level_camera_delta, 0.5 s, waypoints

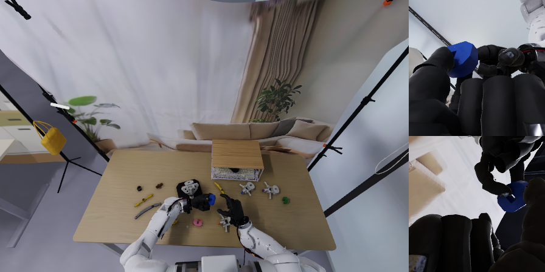R 110 1038 429, -98 -10 17, -20 57 -80, 64, tips -19 -106 213, -4 -185 210, -20 -127 106, -7 -125 94, 13 -116 90. L 53 1012 436, 52 -85 -10, 85 50 14, 18, tips -12 138 205, 4 160 197, -19 130 105, -5 128 94, 12 123 87. Camera 1270, 1 74 67, 100 -1 0

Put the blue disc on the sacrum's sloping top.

R508497503501501501503t500500500i500501500 L500502499500500500488i500500500
